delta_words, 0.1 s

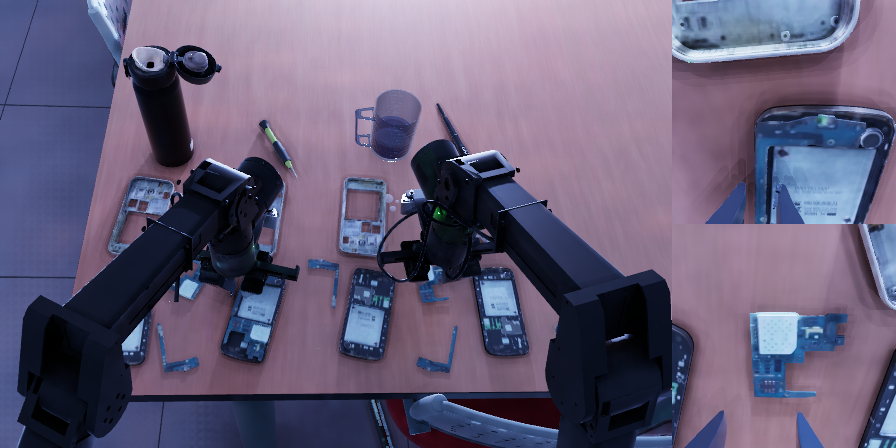R 189 819 406, 0 100 0, 99 0 13, 32. L -85 846 394, 1 100 -3, 98 -2 -21, 16. Camera 868, 5 86 51, 100 -6 0

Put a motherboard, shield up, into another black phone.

R right 0 tipaway 0 open 1 L right 0 close 1
